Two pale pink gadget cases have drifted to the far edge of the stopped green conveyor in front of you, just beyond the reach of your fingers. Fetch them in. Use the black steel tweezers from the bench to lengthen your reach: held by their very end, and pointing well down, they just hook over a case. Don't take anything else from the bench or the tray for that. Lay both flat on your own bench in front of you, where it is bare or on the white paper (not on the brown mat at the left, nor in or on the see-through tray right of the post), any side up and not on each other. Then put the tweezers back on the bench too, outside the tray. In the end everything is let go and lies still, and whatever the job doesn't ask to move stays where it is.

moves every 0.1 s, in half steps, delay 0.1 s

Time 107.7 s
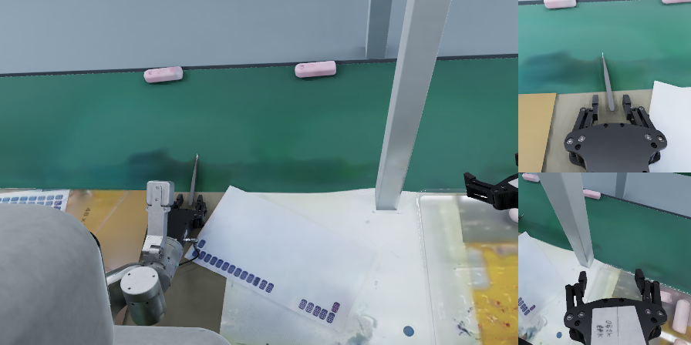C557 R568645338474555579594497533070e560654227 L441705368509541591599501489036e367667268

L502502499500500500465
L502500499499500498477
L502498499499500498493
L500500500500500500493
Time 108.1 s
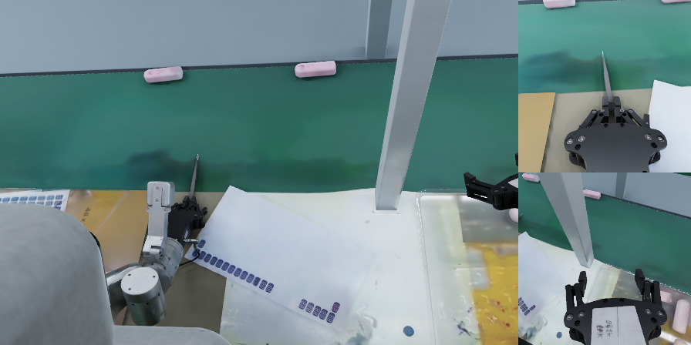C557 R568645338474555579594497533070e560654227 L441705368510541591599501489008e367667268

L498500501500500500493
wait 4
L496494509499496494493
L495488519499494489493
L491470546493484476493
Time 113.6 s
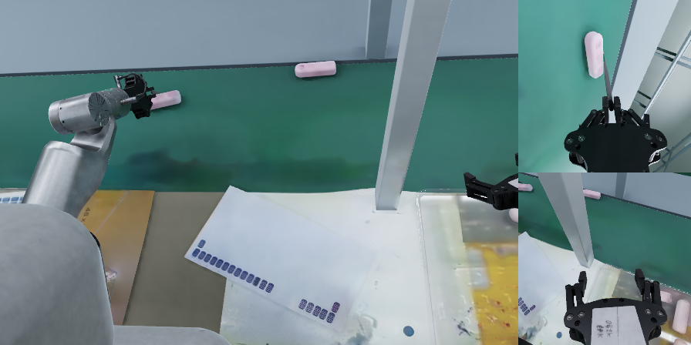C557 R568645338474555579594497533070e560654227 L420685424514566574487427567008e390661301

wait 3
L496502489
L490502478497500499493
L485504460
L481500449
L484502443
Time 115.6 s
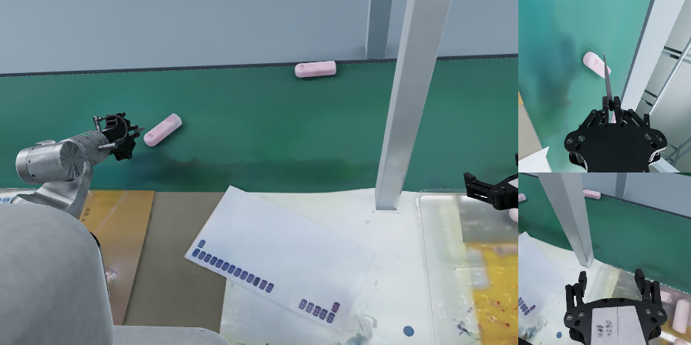C557 R568645338474555579594497533070e560654227 L416681396513568573491428569008e376667282

L516484491510518531493e458476515
L527510475509524545493
L540522466511528551493
L546530460510530554493
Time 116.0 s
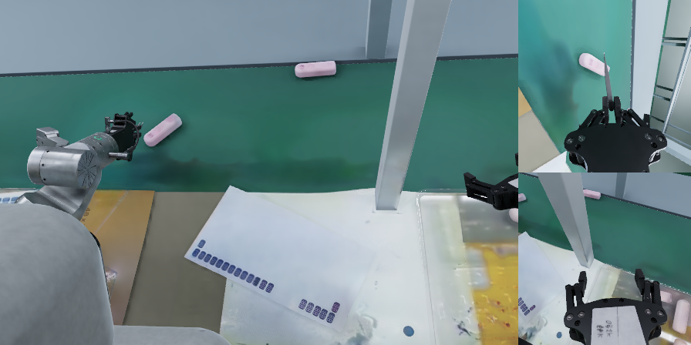C557 R568645338474555579594497533070e560654227 L419679393505565576519425563008e370664285

L545532458510530554493
L546530460510532554493e485484513
L546532460510532554493e490488515
L545530461510532554493
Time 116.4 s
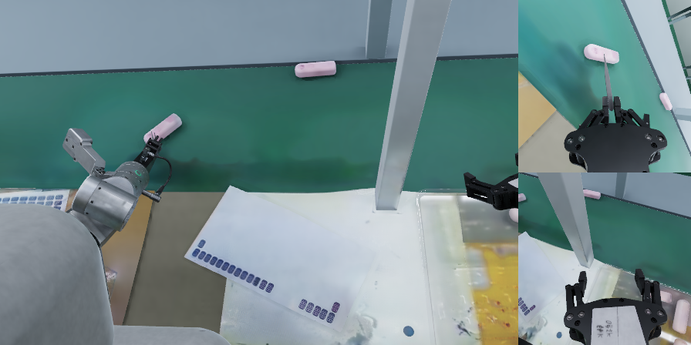C557 R568645338474555579594497533070e560654227 L427686385496560580560437549008e368662286

L548532459509530552493
L546532460510530554493
L548534459510532554493
L546532463510528550493e525518488
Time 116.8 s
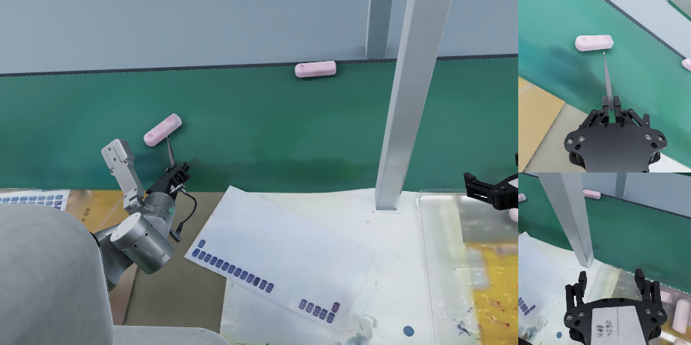C557 R568645338474555579594497533070e560654227 L436692377492551586589465529008e369661287

L542532465509526548493e529524479
L536538466504520536493
L526534474504516528493
L520532482503510517493
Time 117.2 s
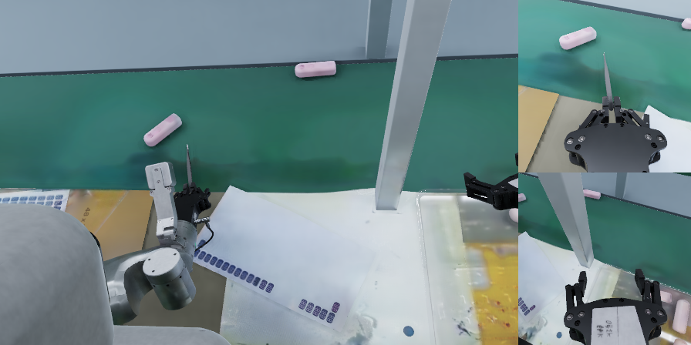C557 R568645338474555579594497533070e560654227 L443698370492543590599493512008e373665285

L519536485500506509493e526526460
L515528489500504504493e525530451
L505528488
L502510499
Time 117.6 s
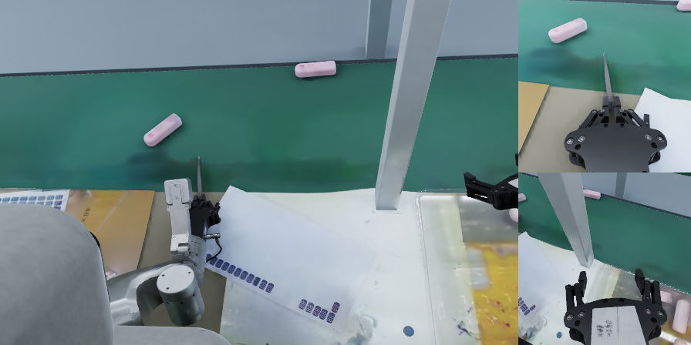C557 R568645338474555579594497533070e560654227 L446704367494542591600500507008e376668280

Le509506492
hold
hold
hold
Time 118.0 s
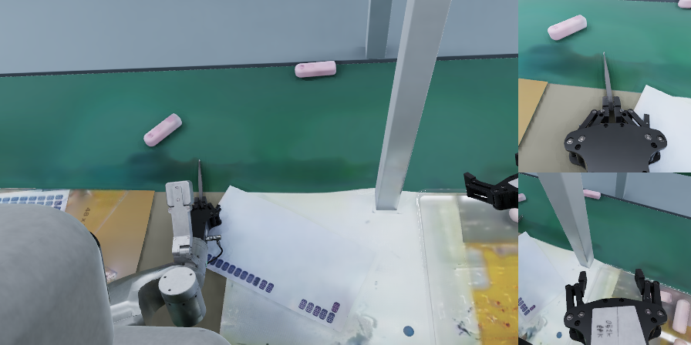C557 R568645338474555579594497533070e559654227 L446705367493542591600500507008e377669278

hold
R493510499500500500464 L499498503501500502519
R487520501503502501464 L499498503501500502519
R469546502504502503476 L500498500500500500516e511512475
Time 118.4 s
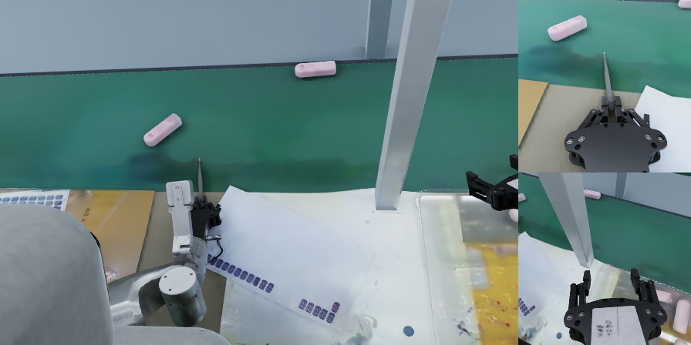C557 R567646338475555580595497532050e558655226 L446705367493542591600500507016e378669278

R454564500505502504493e447522459 Le514514467
R444574499506502506500e439520452 L500494496
R445580496503502505500 L500476500
R440576499504502507500 L497462506e510510474
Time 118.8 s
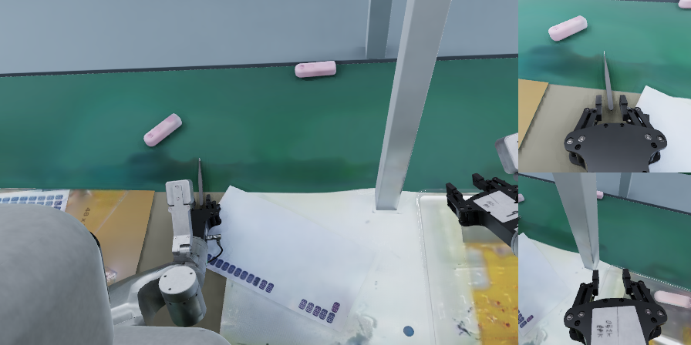C557 R559658338476551583595497530034e547660220 L447704367493542590600500507026e379670275

R438568500506504506500 L492458511e514512467
R434562501506504506500 L481474524495512503529
R430556502506502506500 L471482542491524505529
R427550504505502504500 L440484573489534509519
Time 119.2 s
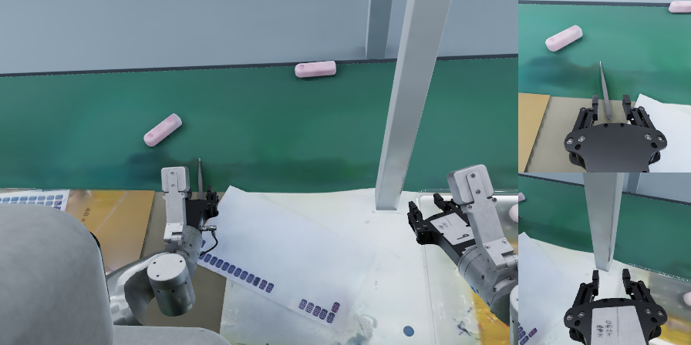C557 R547672339477546586596498527034e532664214 L446698370500545589600501500043e376669274

R424544504 L429488590486544508505
R416536506502502503500 L411486607486548512500
R414530510 L409488611485550513500
R407522511502502503500 L409488608486546512500
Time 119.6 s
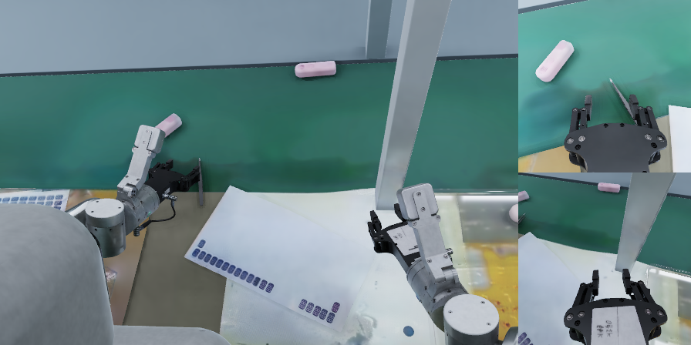C557 R533680341479544587597498525034e520665211 L436698387529557577593502464055e358656284

R407516511 L414490601488540511500
R407514511502500503500e489490485 L430496583488536511500
R412514511502502503500e503490485 L439498571487530510500
R423514506 L452502554489524509500
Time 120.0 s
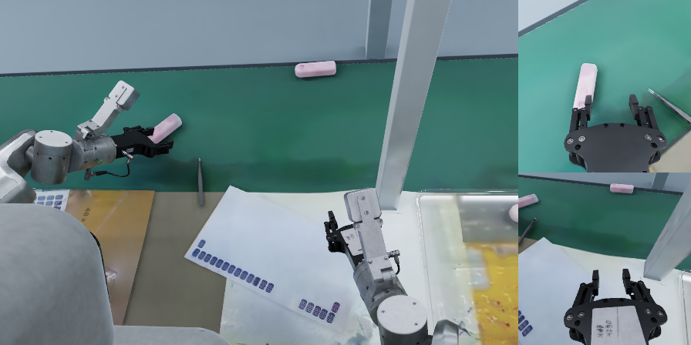C557 R516684343481543588598499522034e513664208 L422697405546566559577503437055e353641297

R436510504 L467502544492520507500
R459504505 L482506526493514504500
R474504503501500502500e524498498 L487506514495508503500
R489502501e529498498 L497508502
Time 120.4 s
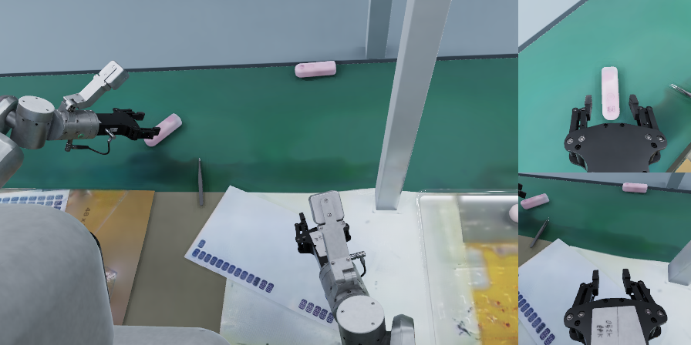C557 R505685345480542589598500522034e512664208 L416696413551570550569502427055e356634306

R493504499 L500510496
L504510491
L504510491
L504512491
L504512491
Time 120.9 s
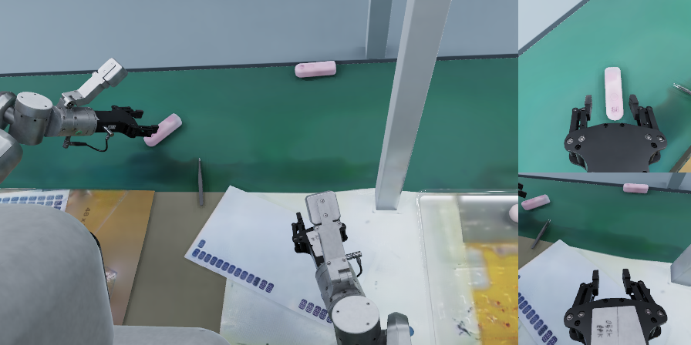C557 R504686345480542589598500522034e515664208 L415696414551570550568503427055e357634307

L503508494
L501504497
hold
hold
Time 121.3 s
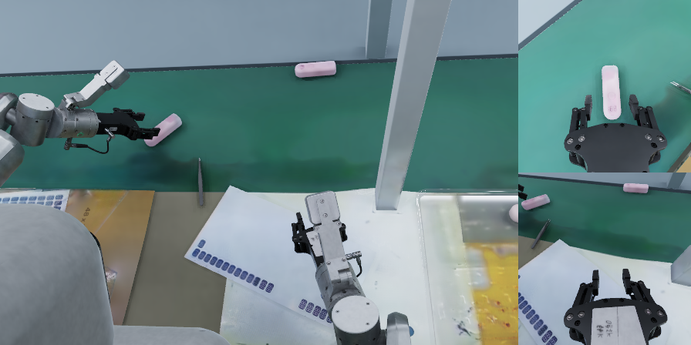C557 R504686345480542589598500522034e515664208 L416697413551571549567502426055e357634307

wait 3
R495498503501500502500e500500500
R483496514505502504500e501506511
R465492531508502509500e504516523
R444490543508500514500e505524538
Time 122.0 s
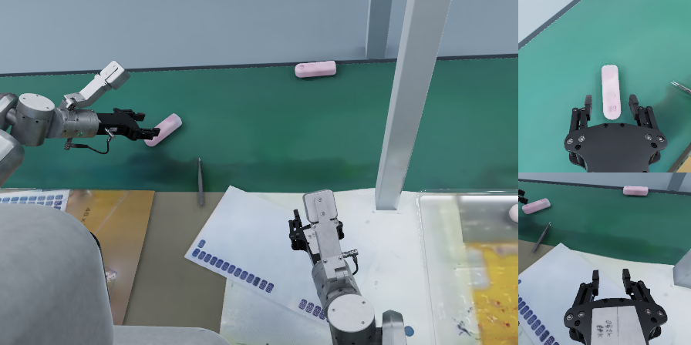C557 R502685347480540590598502521034e516665210 L416697413551571549567502426055e357634307

R428486552511502515500e508528551
R412486556509502516500e509530561
R397490553506498515500e510532570
R390492550505498513500e510530579
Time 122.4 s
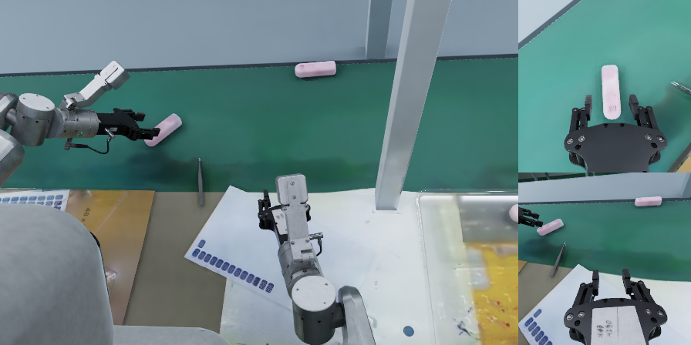C557 R487684357479533592598512519034e517670220 L416697413551571549567502426055e357634307

R386498541501498511500e512526583
R384506531499498507500e512522587
R392514520498498501500e513516589
R402526509496498493500e514510586
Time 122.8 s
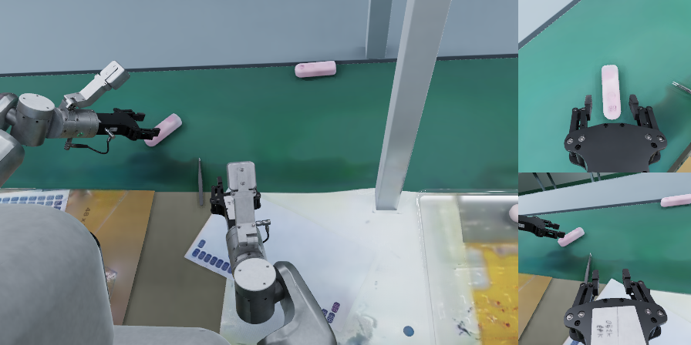C557 R465685365478531592597519517034e520675236 L416697413551571549567502426055e357634307

R419534502496498489500e513504584
R436538497497500486500e512500578
R456540495496502481500e511496572
R472536495496500481500e510494563
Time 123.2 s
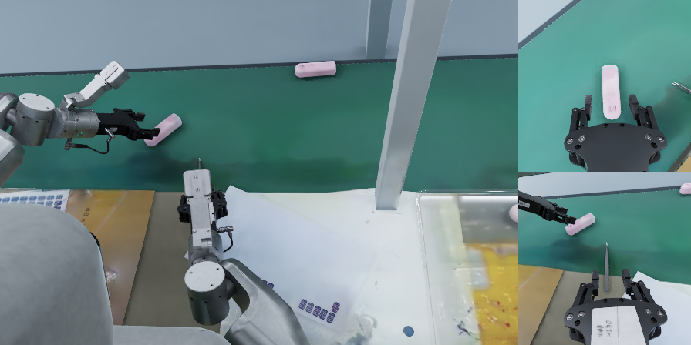C557 R451693365482537591598511515034e522676252 L416697413551571549567502426055e357634307

R486528496497500483500e510492550
R496522497499502487500e506494536
R497512499502502492500e503496521
R497504499e500498509
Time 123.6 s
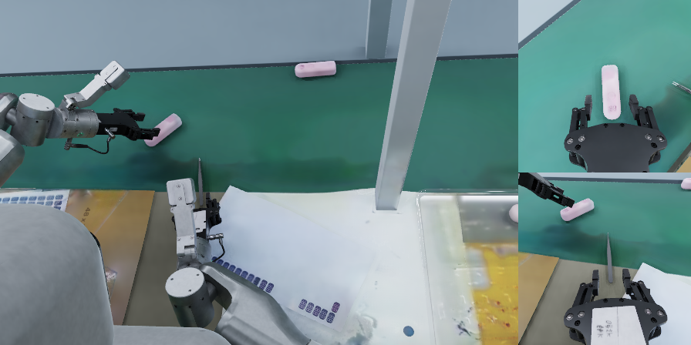C557 R449699364488540591599501513034e524675261 L416697413551571549567502426055e357634307

hold
hold
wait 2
R499502503500500500492
R498504505500500500492
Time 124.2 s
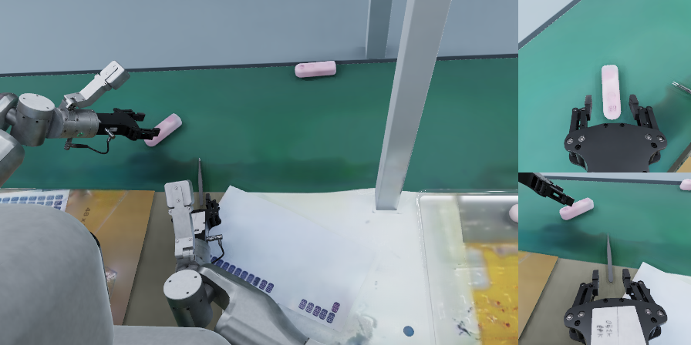C557 R448699364488540591599500513033e524674262 L416697413551571549567502426055e357634307

R498504505500500500495
R497504506
R498504505
R498504505
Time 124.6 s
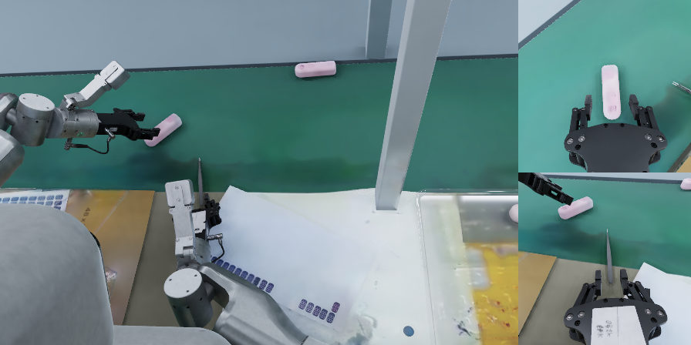C557 R448700365488540591599499513027e523674263 L416697413551571549567502426055e357634307

R498504505
R498504505
R499504507
R499504507
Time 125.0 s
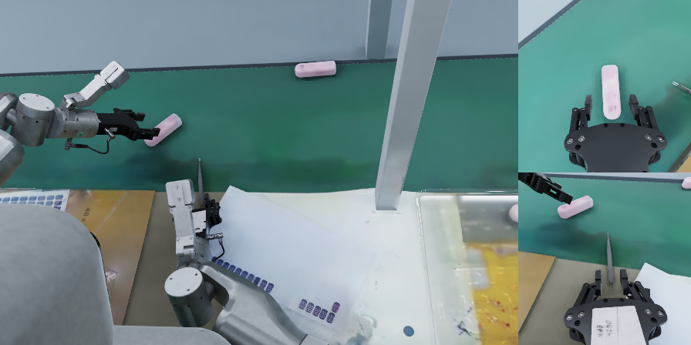C557 R448702365488540591599499513027e523674264 L416697413551571549567502426055e357634307

R498504505
R498504505
R498504505
R498504505
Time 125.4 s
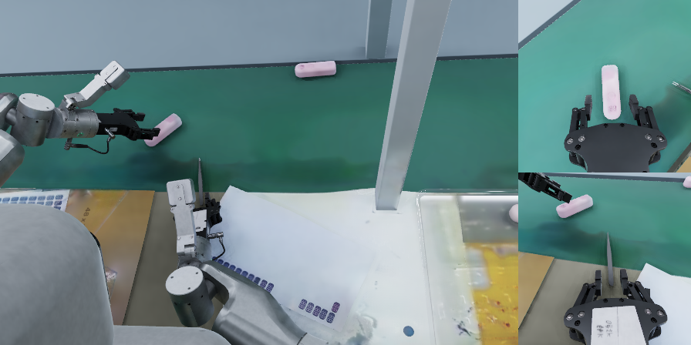C557 R448703366488540591599499513027e523674264 L416697413551571549567502426055e357634307

R499504503e506496510
R499506503e506496510
R501508502
R500506500
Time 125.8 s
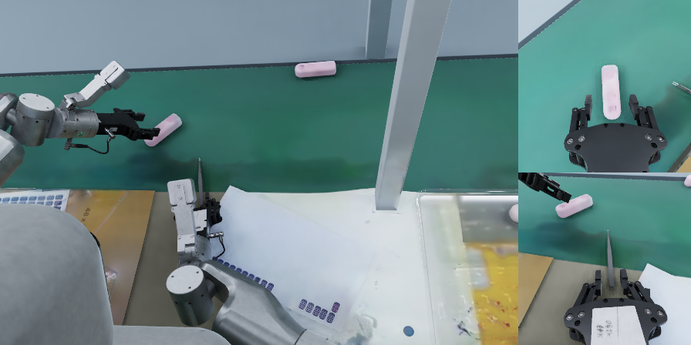C557 R448704367488540591599500513027e523674266 L416697413551571549567502426055e357634307

R500506500
R500508500
R500508500
R497506499
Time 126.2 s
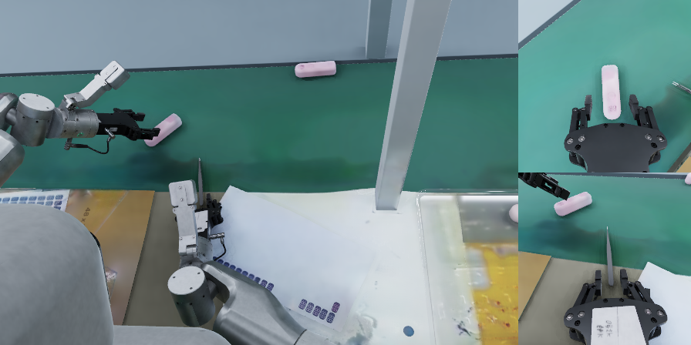C557 R448705367488540591599500513027e523674266 L416697413551571549567502426055e357634307

R497506499
R500500500
hold
hold
